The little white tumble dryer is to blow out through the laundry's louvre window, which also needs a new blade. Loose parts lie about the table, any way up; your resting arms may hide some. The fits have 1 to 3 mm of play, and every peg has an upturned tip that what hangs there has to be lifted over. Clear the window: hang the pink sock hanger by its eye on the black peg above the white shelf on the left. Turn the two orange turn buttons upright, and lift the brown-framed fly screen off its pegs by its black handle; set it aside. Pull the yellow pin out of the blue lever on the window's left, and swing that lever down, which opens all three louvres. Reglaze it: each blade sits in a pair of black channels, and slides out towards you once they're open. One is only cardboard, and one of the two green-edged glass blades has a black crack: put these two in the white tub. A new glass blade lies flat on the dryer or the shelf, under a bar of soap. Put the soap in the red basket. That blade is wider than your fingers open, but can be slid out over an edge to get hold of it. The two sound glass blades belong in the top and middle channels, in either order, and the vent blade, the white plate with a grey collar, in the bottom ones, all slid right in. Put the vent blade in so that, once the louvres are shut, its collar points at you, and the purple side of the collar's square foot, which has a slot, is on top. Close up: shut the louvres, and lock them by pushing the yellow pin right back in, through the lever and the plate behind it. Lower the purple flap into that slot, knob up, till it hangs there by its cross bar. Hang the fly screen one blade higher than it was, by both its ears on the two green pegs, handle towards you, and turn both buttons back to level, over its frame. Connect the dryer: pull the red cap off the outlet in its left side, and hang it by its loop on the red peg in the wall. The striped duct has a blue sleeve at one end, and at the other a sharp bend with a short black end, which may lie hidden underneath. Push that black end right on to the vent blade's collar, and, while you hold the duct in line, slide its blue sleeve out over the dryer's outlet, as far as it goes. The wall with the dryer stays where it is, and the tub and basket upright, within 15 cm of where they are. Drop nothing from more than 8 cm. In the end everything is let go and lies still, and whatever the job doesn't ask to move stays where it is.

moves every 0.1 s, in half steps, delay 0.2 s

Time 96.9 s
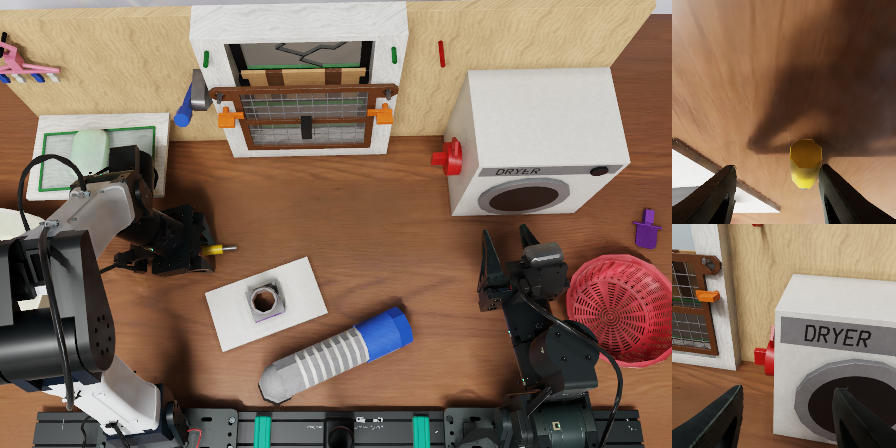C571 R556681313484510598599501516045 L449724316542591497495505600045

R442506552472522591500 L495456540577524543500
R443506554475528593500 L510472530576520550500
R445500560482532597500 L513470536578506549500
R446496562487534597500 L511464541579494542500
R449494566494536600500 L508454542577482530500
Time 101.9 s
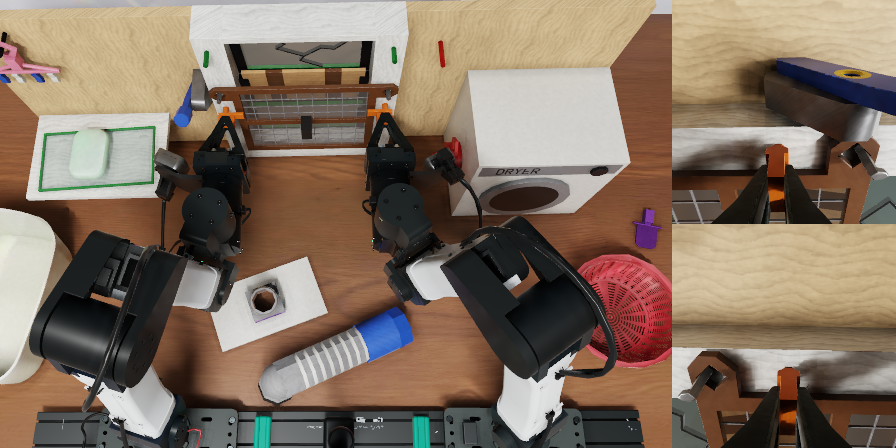C571 R520686359497500600500600500008 L460687358497500600500400500008

hold
R500500500500500487500 L500500500499498511500
R500500500501500476500 L500502500499498524500
R500500500501500445500 L500500500499498555500
R500500500502502416500 L500500500497498581500
R500500500502502394500 L500500500498498602500
R500500500502502380500 L500500500498496615500
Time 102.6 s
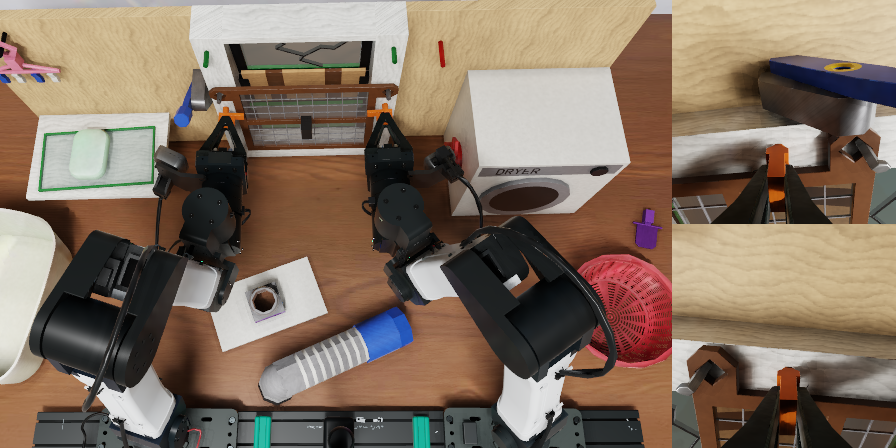C571 R520686359497500600513599500008 L460687358497500600515401501008

R500500500503502374500 L500500500497496622500
R500500500503502369500 L500500500497496626500
R500500500503502369500 L500500500497496626500
R500500500503502369500 L500500500497496626500
R500500500503502383500 L500500500497498613500
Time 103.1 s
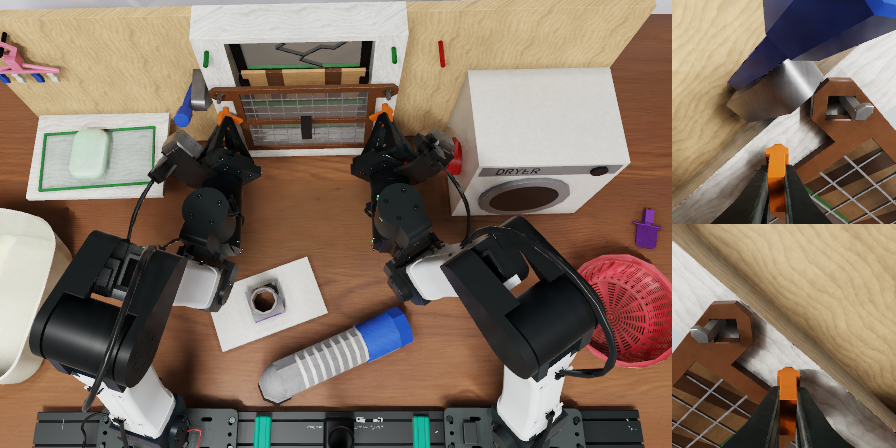C571 R520686359497500600573568502008 L460687358497500600574433502008

R500500500503502396500 L500500500497498599500
R500500500501500422500 L500500500498498575500
R500500500502500443500 L500500500499498555500
R500500500500500464500 L500500500499498533500
R500500500500500478500 L500500500500500518500
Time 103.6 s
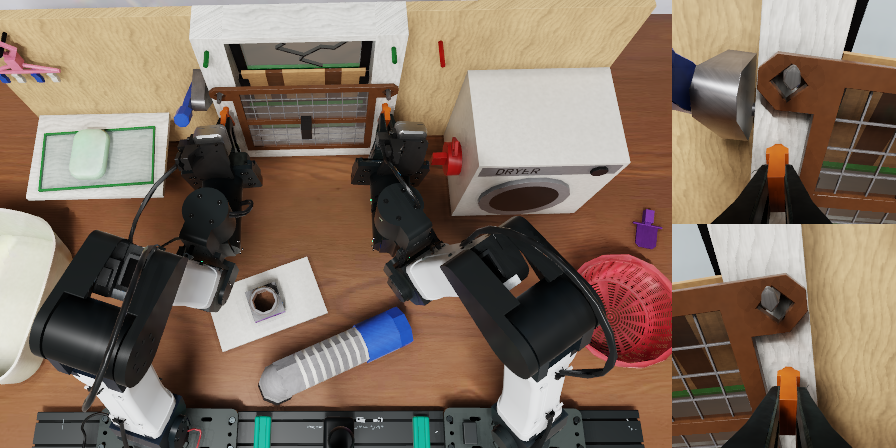C571 R520686359498500600599513502008 L460687358497501600599489503008

R500500500500500487500 L500500500500500509500
R500500500500500491500
hold
R500500500500500496534 L501500498500500500534
R500500500499500497534 L501500498500500500534
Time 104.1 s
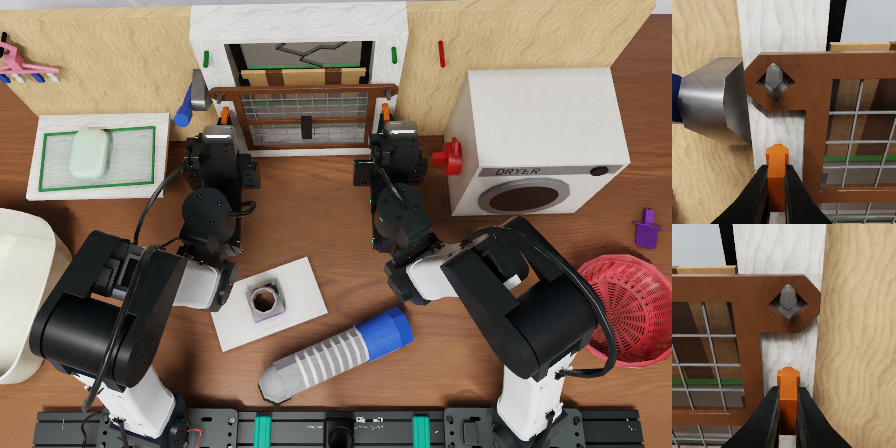C571 R520686359498500600600502502008 L460687358497501600600500503008

R500498500501500498518 L501500498500500500517
hold
hold
hold
hold
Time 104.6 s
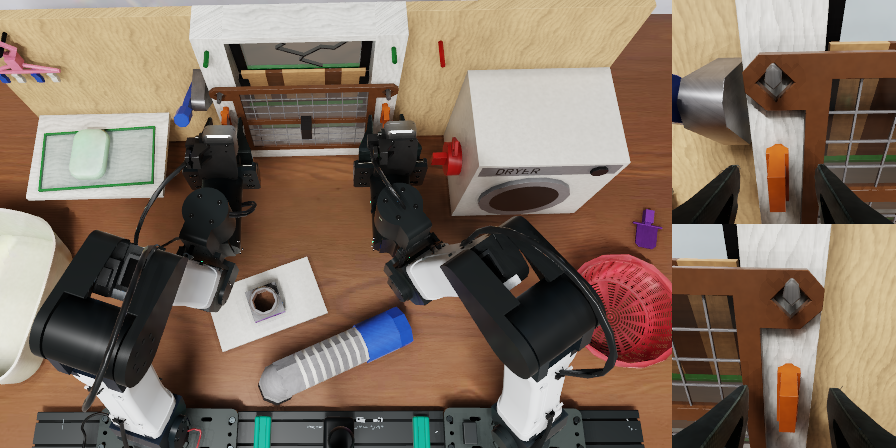C571 R520687359497501600600499503041 L460687358497501600600500503041

hold
hold
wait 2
R499500484500500500507 L500500482
R501500467500500500507 L500502464
R500506437 L498500434499500502500
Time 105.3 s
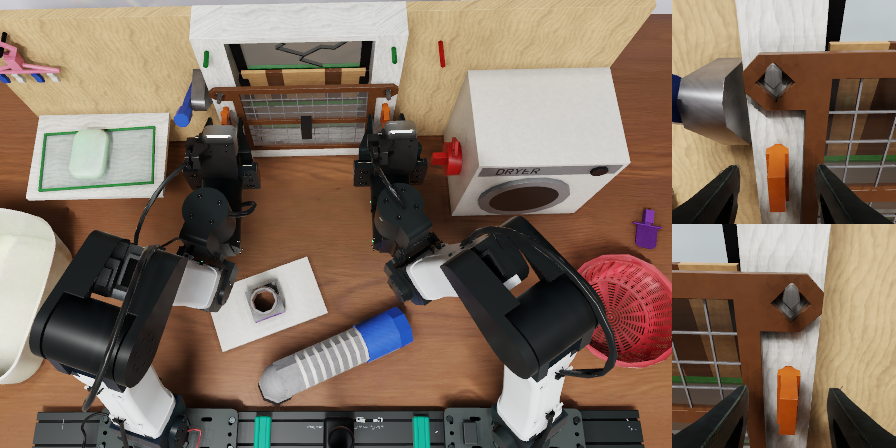C571 R520686359497500600600500503043 L460687357497501600600500503041

R498506411 L503488414501504503500
R467500427 L503472432499514511500
R446502452 L502470456492526521500
R415516473499506502500 L499466470486542527500
R395530482497508501500 L499458470486556527500
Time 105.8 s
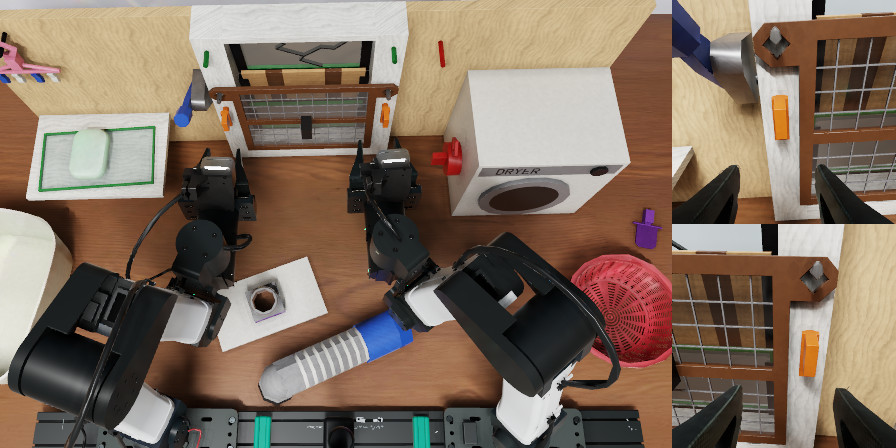C571 R515688348494500600600500506048 L460690345501507600600505499041

R398536484497510501500 L500440460486566518500
R415538482498512499500 L506422449489570508500
R451530509496512498500 L502378438501566494500
R476522535496510498500 L498354425507562486500
R493510541498508499500 L494346410514552482500
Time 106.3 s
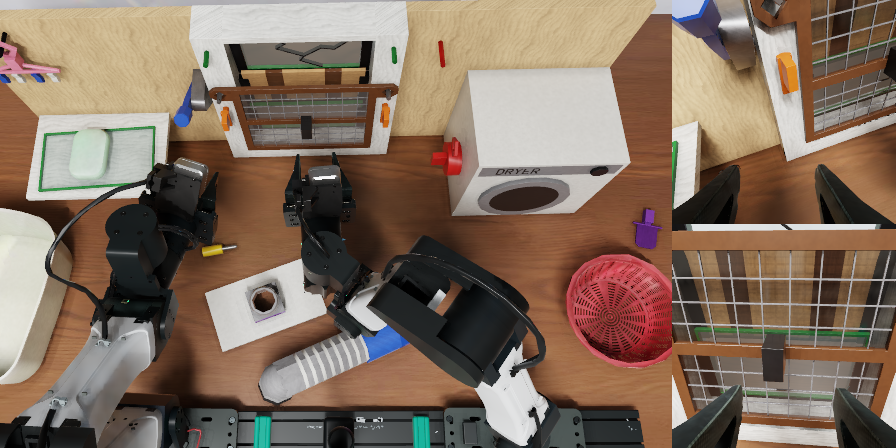C571 R492692345493499600600501507048 L452688337524533591595511471041

R503506538498506499500 L495344403517542480500
R505510521 L501362411521532486500
R503508508 L504380421522524491500
R499510502 L507412441520518497500
R498512499 L510432458518514500500
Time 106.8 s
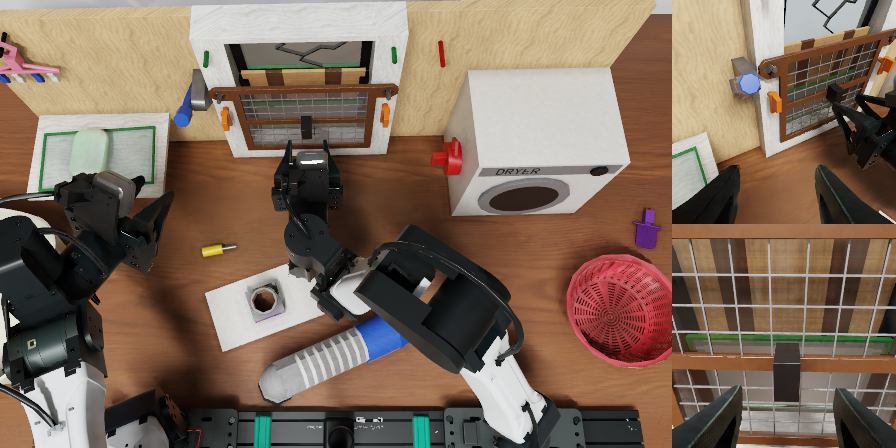C571 R490693351497499600600501503048 L444665320544529585589497455041

R498510499 L511454474513510500500
R498510499 L510466485511508501500
R498508499 L510474489508506502500
R498506499 L508476493506504501500
L505476494508504502500
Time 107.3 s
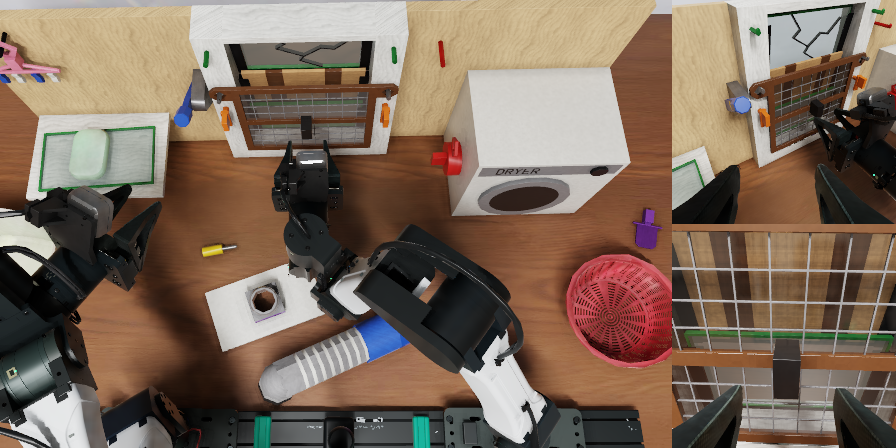C571 R490694352497500600600500503048 L444657315548523585587497451041

L505476494508504502500
L505480494505502503500
L504488497
L501496498
hold
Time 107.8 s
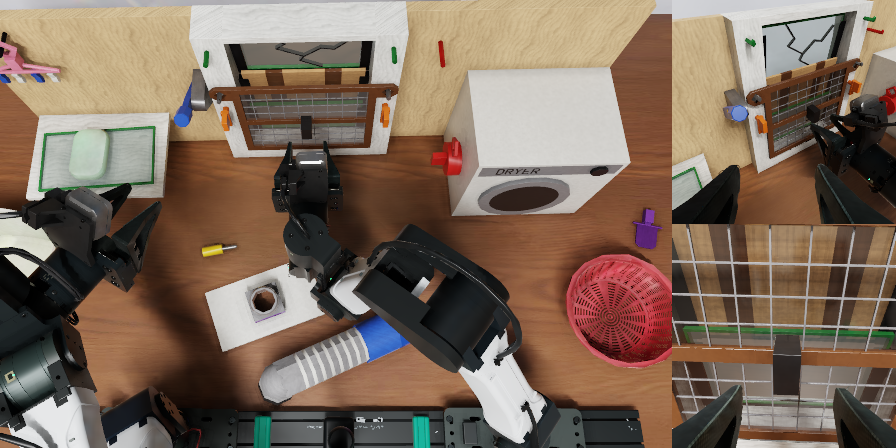C571 R490694352497500600600499503048 L445654314549521584586499450041

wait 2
R499500511
R498500521
R501498534
R503500542
R503498538
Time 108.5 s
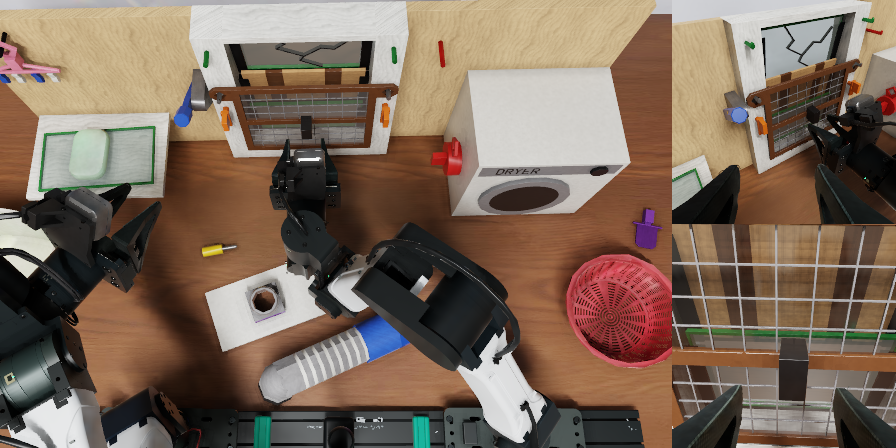C571 R489694353497501600600499503048 L445654314549521584586500450041

R501500530
R501500516
R502500510
R504502504
R504502504
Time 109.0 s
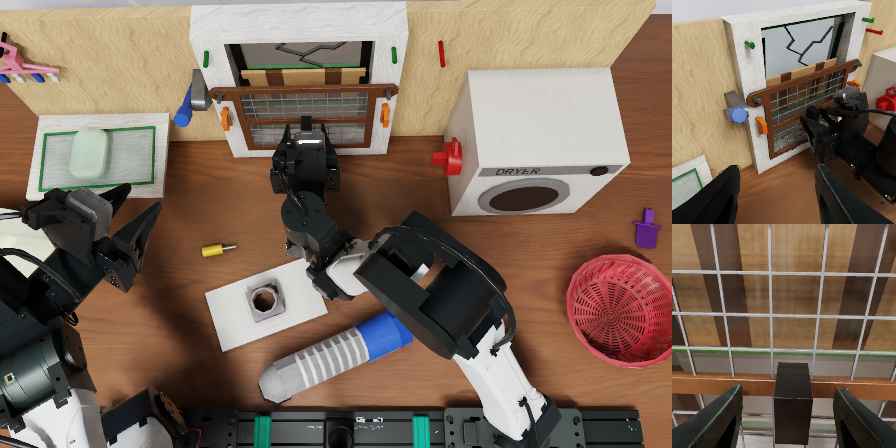C571 R489694359497501600600500503048 L445654314549521584586500450041

R504502504
R504502504
R505500503
hold
hold
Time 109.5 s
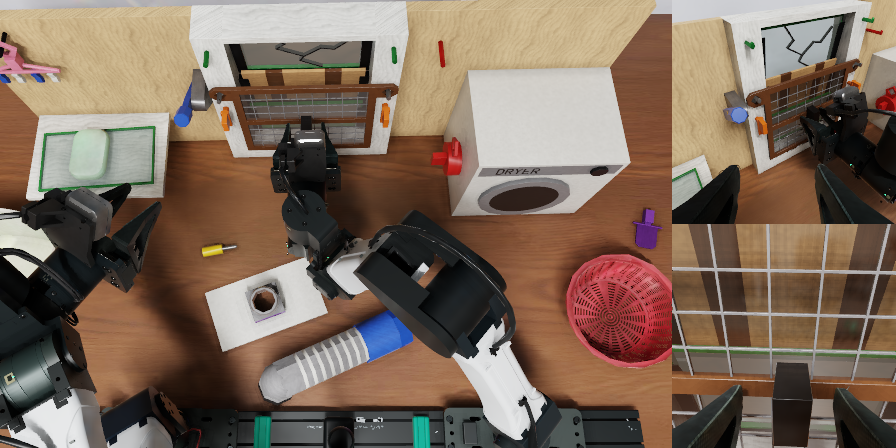C571 R490694360497501600600500503048 L445654314549521584586500450041

hold
R500500500502500501460
R500500500502500501460
R500500500502500501474
R498500499500500500485
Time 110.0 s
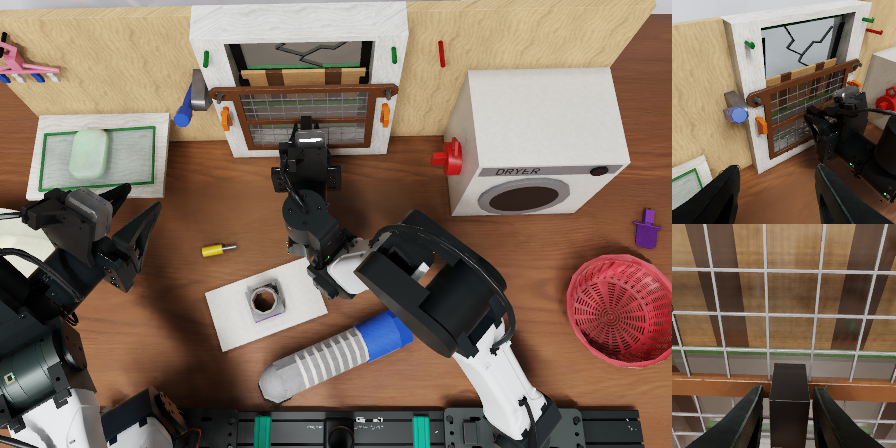C571 R490694360497500600600500503021 L445654314549521584586500450041

R500500500500500500485
R498500499500500500485
R500494496
R500490491
R501486489
R502484487
R503484490
R505484491
R505484491
R505484491
R505484491
R505484491
R503484490
R503486495
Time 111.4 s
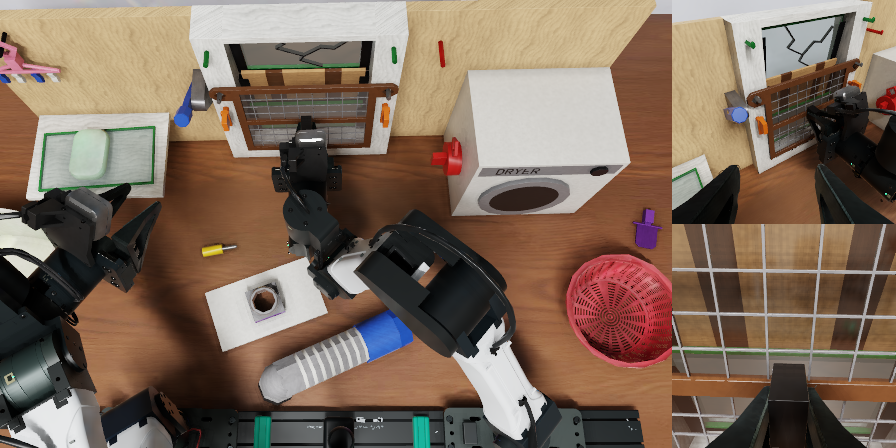C571 R490694360497501600600500503016 L445654314549521584586500450041

R502486496
R501486498
R500488500
R500490500
R498492499
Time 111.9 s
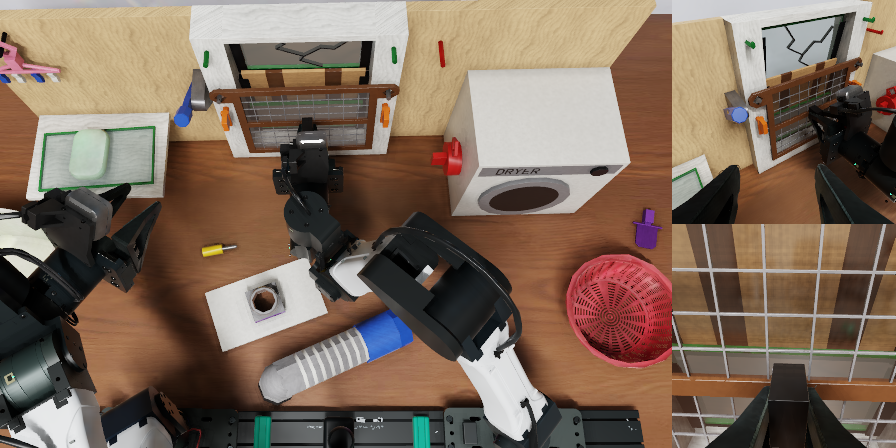C571 R490694359497501600600499503016 L445654314549521584586500450041

R497492501
R497494501
R497496501
R497496501
R497496501
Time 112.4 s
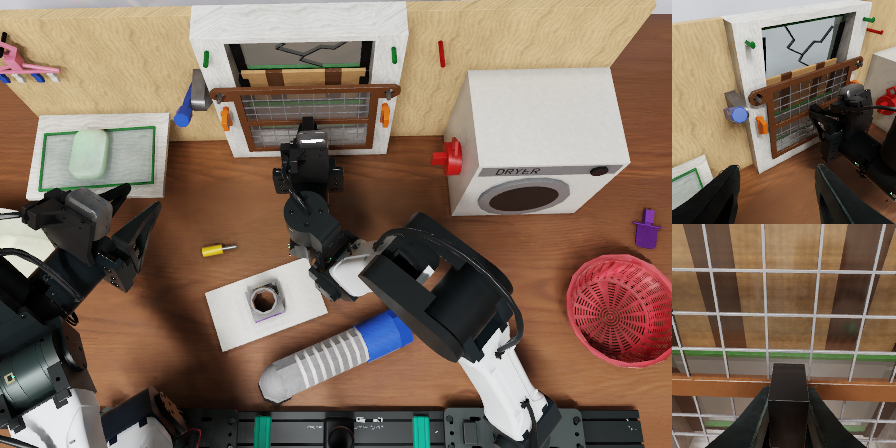C571 R490693359497501600600499503016 L445654314549521584586500450041

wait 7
R500496491
R501498480
R501498467
R507506456
R506508458
R506508462
R509510478
R513516488
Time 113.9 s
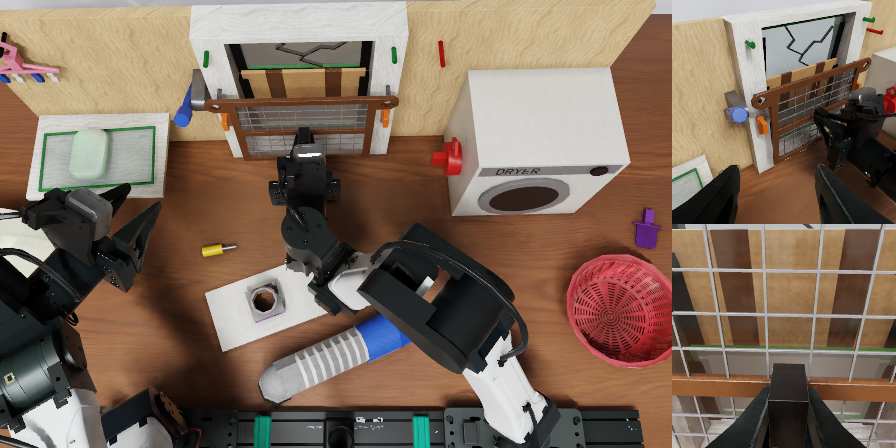C571 R489691352496499600600501504016 L445654314549521584586500450041

R514516494
R512516495
R512516495
R512516495
R509512496
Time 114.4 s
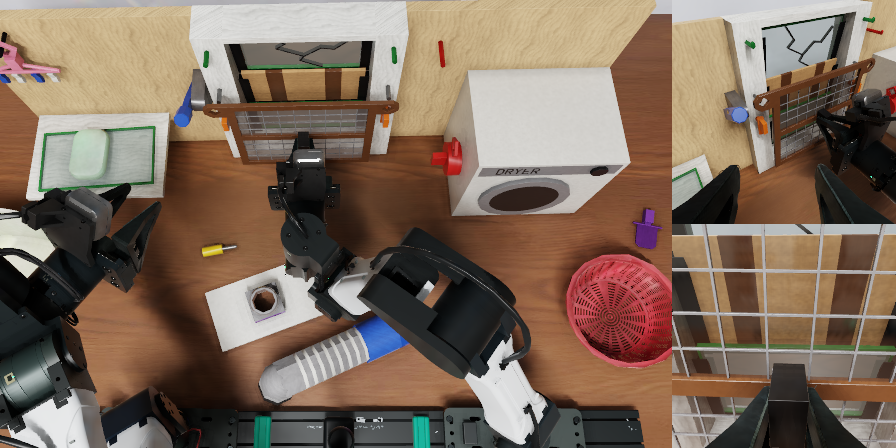C571 R489691351497499600600501503016 L445654314549521584586500450041

R505508498
R503504499
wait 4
R501498485
R501494467
R509474442494500486490
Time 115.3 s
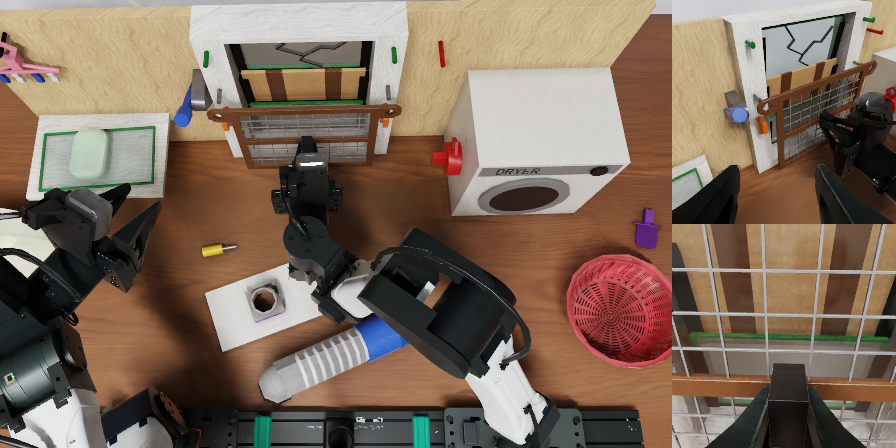C571 R491693350497500600600500503016 L445654314549521584586500450041

R515450427492498471490
R530432432488494453490
R539428446484492443490
R549440448478484433490
R546448445477476430490
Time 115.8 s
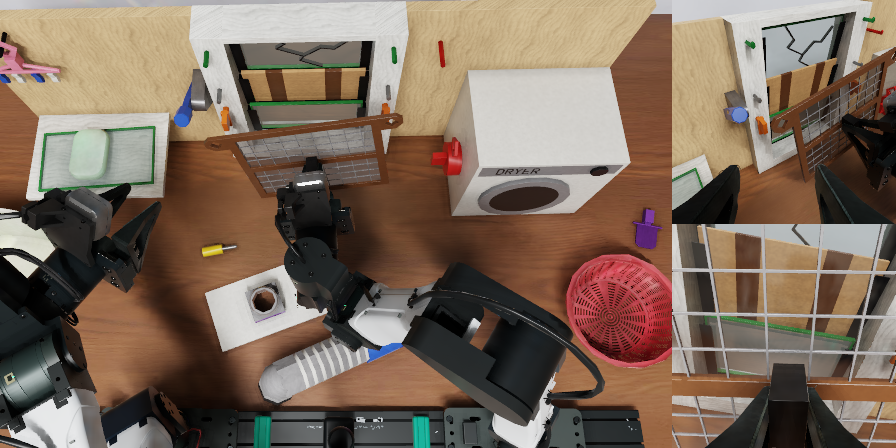C571 R494686338495509599598480507016 L445654314549521584586500450041

R539466437474466433490
R532480433469458437490
R534500425461452440490
R534506423456450444490
R540508422448448449490
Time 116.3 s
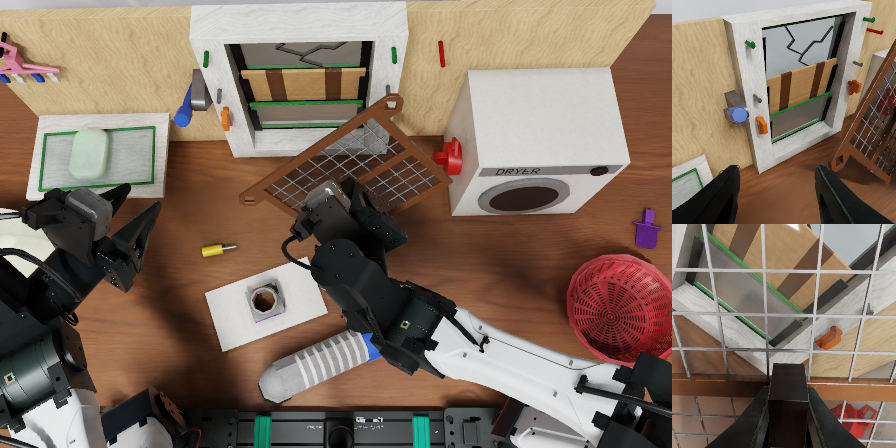C571 R509678324491536593573439531016 L445654314549521584586500450041

R542508421440446454490
R556520425431450458490
R563534429425452462490
R574560448420456468490
R579576464420458473490
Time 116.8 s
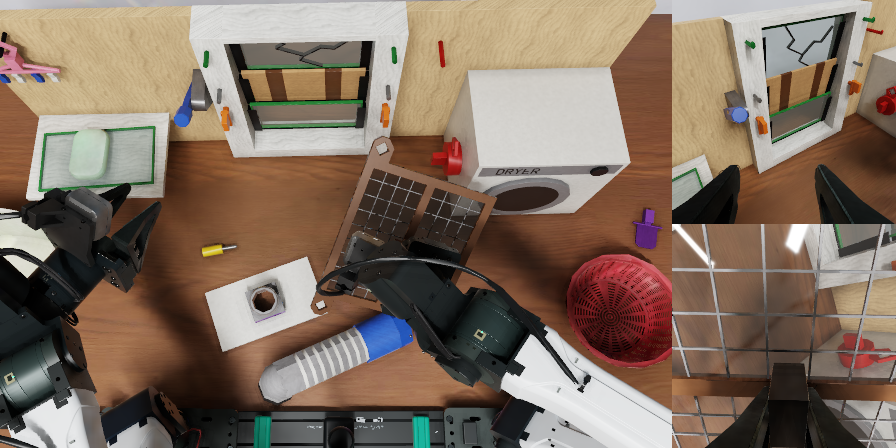C571 R524684307491573567533438571016 L445654314549521584586500450041

R584592480426460483490
R586602485432460488490
R582602481445462497490
R574606470453464501490
R548598473466470505490
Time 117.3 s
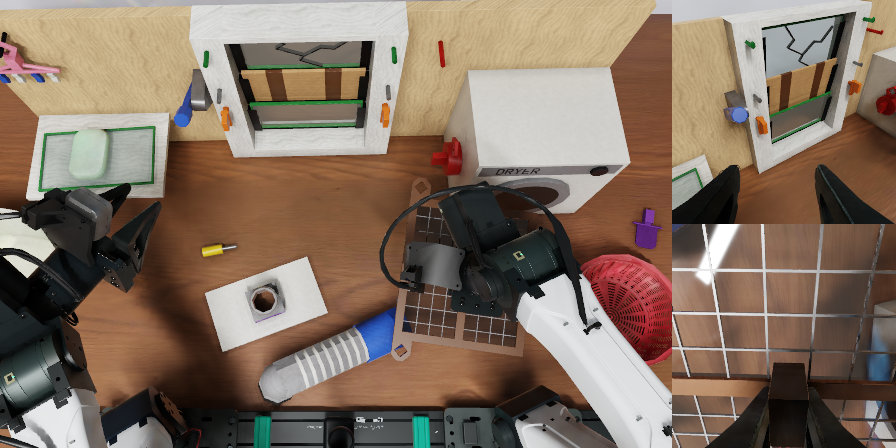C571 R550701301503598520512480597016 L445654314549521584586500450041

R528596476474476507490
R507582477478482507490
R499570475481488506490
R493554478484492505490
R495546479487496504490
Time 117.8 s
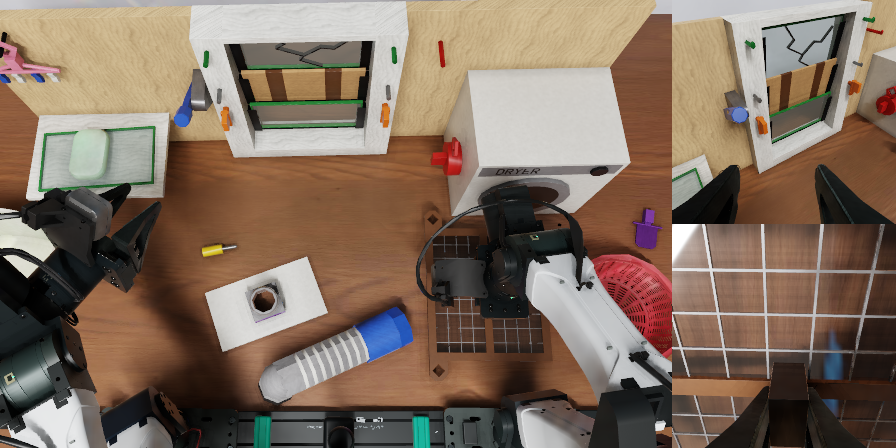C571 R560719299502600507499493600016 L445654314549521584586500450041

R495532479487500504490
R495522479487500504490
R496516482487500504490
R496516482487500504490
R496516482487500504490
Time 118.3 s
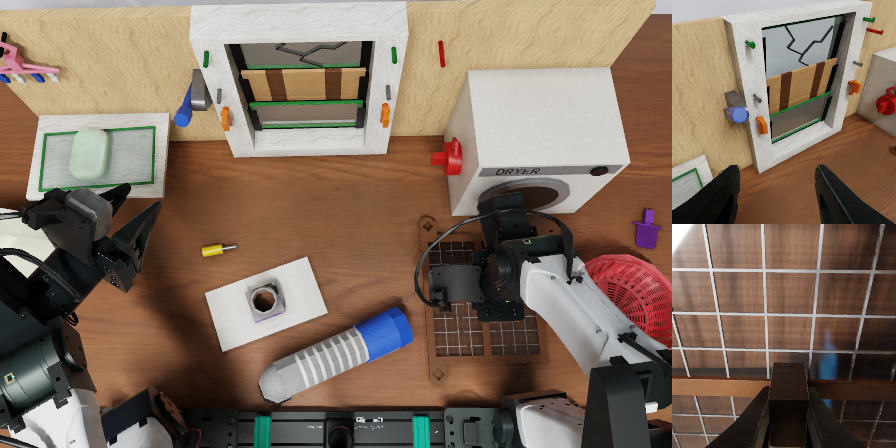C571 R559723299502600506497494600016 L445654314549521584586500450041

R496516482487500504490
R497512485489500504490
R498506490495500502490
R500502496
R500502496
R500502496
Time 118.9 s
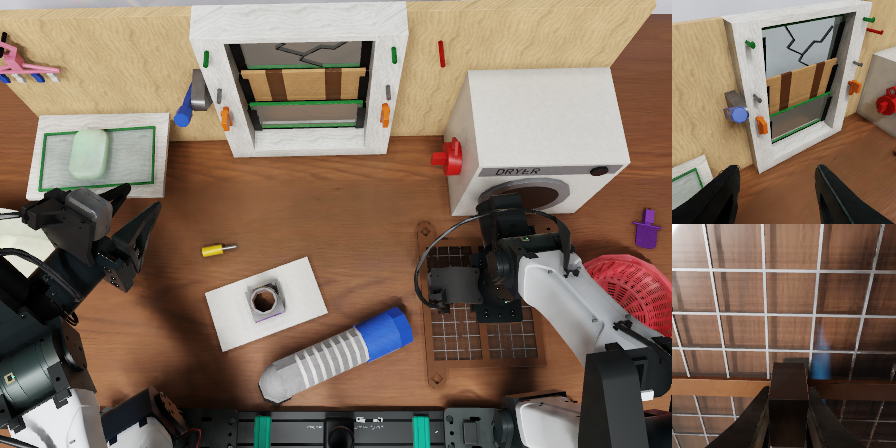C571 R559725298500600502497498600016 L445654314549521584586500450041

R500502496
R500502496
R500502496
hold
hold
R498500499499502502533
R498500499499502502533
R498500499500502500523
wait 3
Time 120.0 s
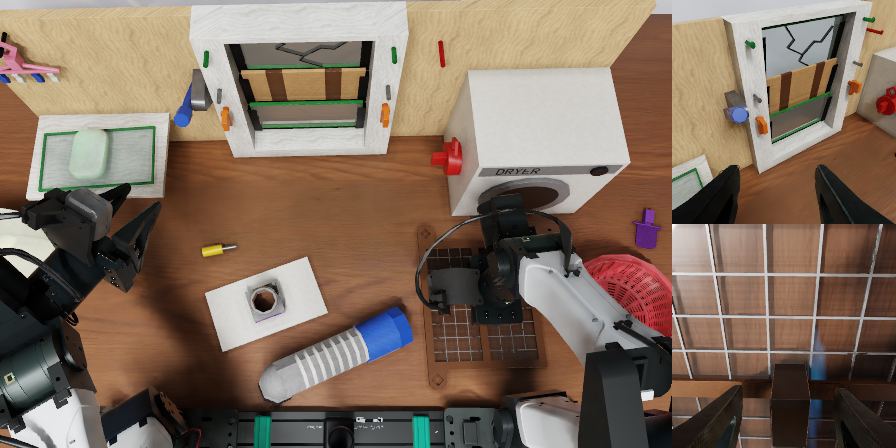C571 R559725297499600502497498600048 L445654314549521584586500450041

hold
R502482501 L497498514490496497508
R502464501 L494496529479490494508
R499428515508504502500 L491492563456476493500
R494398539521508504500 L485492591437462492500
R480400566539526515500 L485502609428446506500
R468414580551544528500 L483514613423434519500
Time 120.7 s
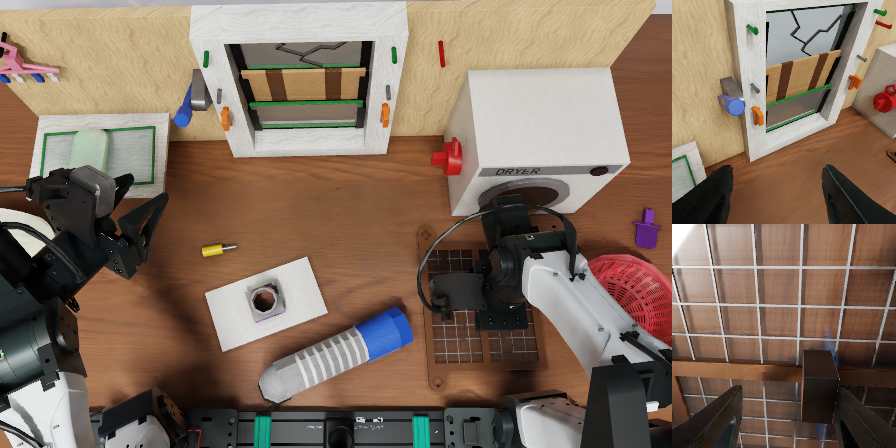C571 R559720293500600496499504600048 L447655319548534581588488453049

R457414586558560545500 L487518597435432535500
R451402592560570558500 L486510585452432545500
R448386581558570572500 L483520572471442544500
R450380564552568583500 L480526571487452538500
R451368544547558593500 L474528552496466525500
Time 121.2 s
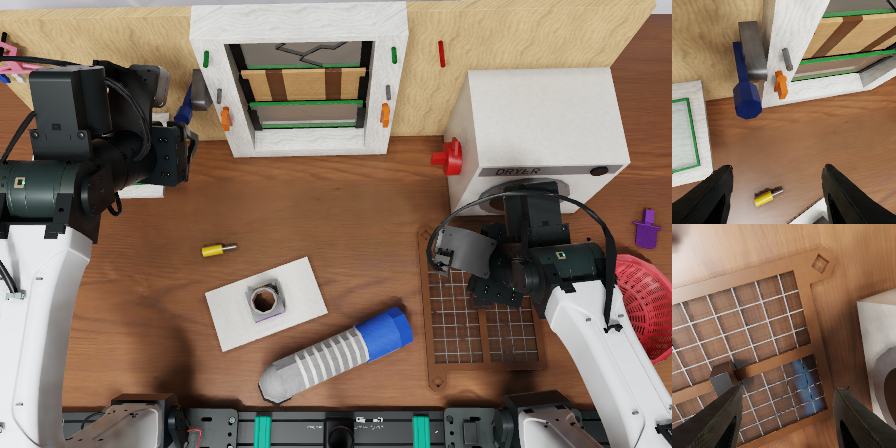C571 R553702310484592536531470590048 L452660337520577560598486486049

R451358531541548600500 L477520536501478516500
R453352512538534602500 L484500523505486507500
R455350495533524602500 L493496514503492504500
R463372479524510590500 L497498510503494504500
R469390473517502578500 L499496511
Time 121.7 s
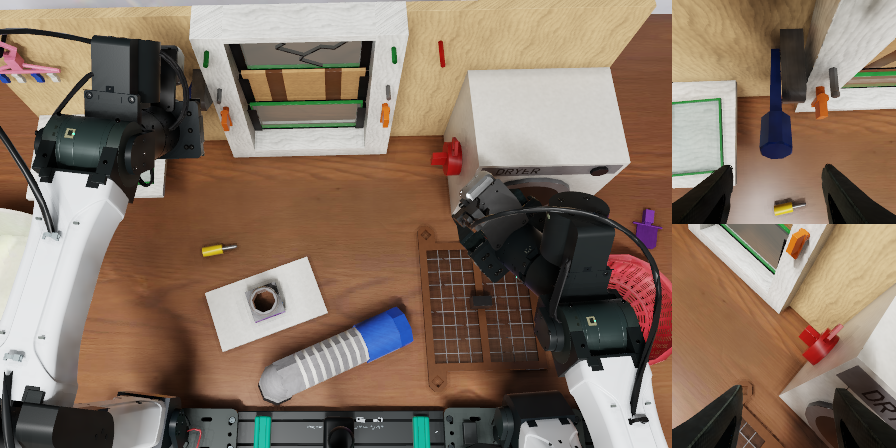C571 R545674320460552576575471559048 L449666345501582558600499501049

R477426475507498557500 L500494509
R484450478502496539500 L502494510
R490474488499498524500 L502494510
R496482494502498514500 L501494507
R497486496503500508500 L500494504
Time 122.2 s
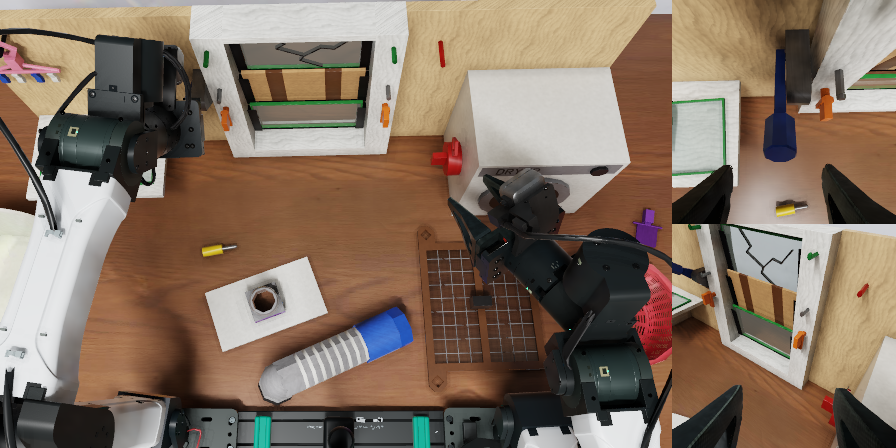C571 R540656316447523582584496555048 L449666345498582558600500503049

R499488497 L501496503
R499486497
R501488498506500501500
R501490498
R500494500
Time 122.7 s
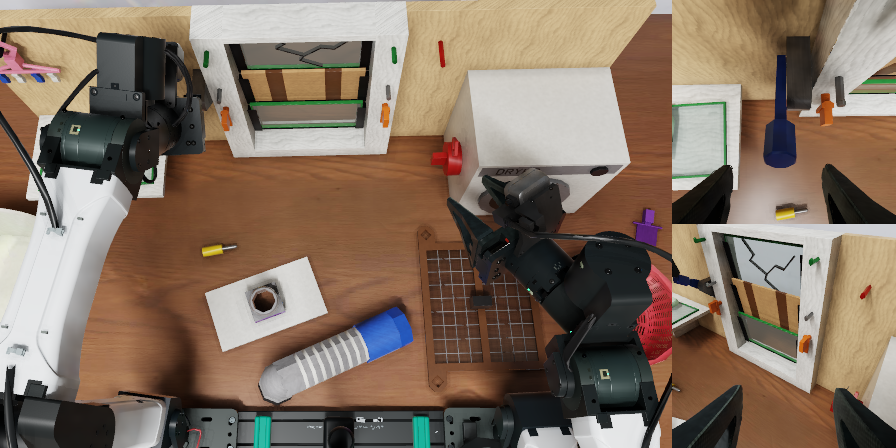C571 R540655316446521582584500555048 L449666346498581558600500503049

hold
hold
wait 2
L501510507
L500520513
L499538520498500499500
